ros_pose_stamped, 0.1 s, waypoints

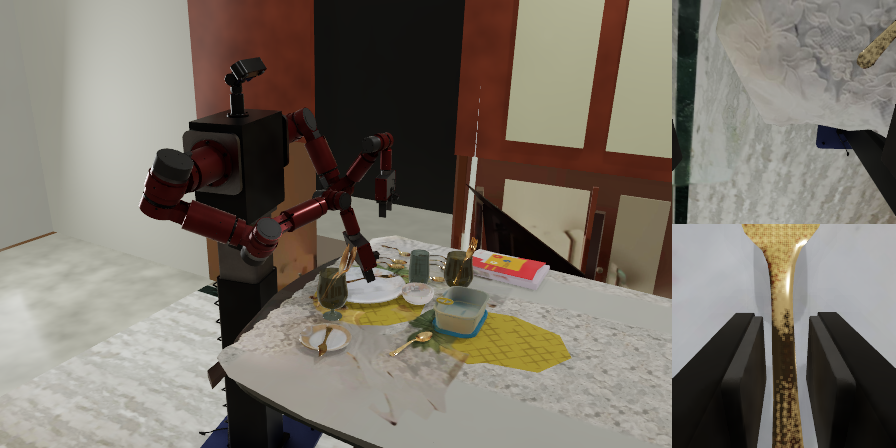R 454 -26 53, 26 19 -95, 59 -81 0, 16. L 381 434 120, 2 -1 -100, 3 -100 1, 78. Camera 937 -1680 859, -32 88 -34, 94 34 0
right_pose: {position: {x: 0.4540, y: -0.0255, z: 0.0533}, orientation: {x: -0.937, y: -0.308, z: -0.154, w: 0.050}}
right_gripper: {position: 0.0157}
left_pose: {position: {x: 0.3809, y: 0.4344, z: 0.1196}, orientation: {x: 1.000, y: 0.013, z: 0.011, w: 0.003}}
left_gripper: {position: 0.0779}

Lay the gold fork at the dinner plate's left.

right_pose: {position: {x: 0.4545, y: -0.0222, z: 0.0576}, orientation: {x: -0.938, y: -0.307, z: -0.155, w: 0.050}}
right_gripper: {position: 0.0084}
